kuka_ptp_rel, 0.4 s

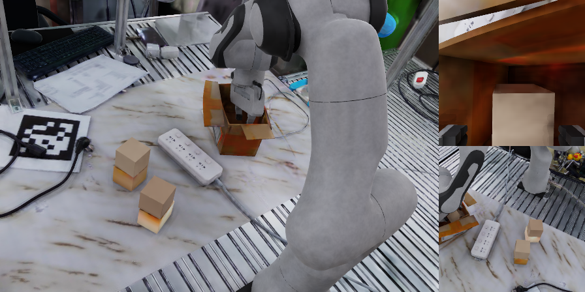R joints -2 38 -26 -109 15 114 -57, 462 -231 92, -44 18 -88, 80 -36 -48, 77. Camera -90 470 815, 47 -54 -69, -56 -79 24

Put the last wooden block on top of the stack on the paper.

PTP_REL {A1 -0.24, A2 1.53, A3 0.15, A4 1.52, A5 0.43, A6 -0.74, A7 -0.07}
GRIP(78.0)
